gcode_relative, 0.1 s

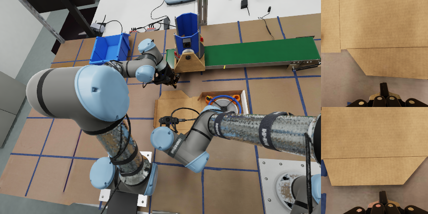R 186 134 41, 20 1 -98, 3 -100 0, 0. L 502 146 41, -13 -30 -95, -3 96 -29, 0. Camera -2 2 859, 40 24 -89, 9 -97 -22

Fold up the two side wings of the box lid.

T1 G91 G1 X-1.0 Y2.3 Z-1.7
T2 G91 G1 X0.9 Y2.1 Z-1.6 A0.0 B0.0 C0.0 S0.2
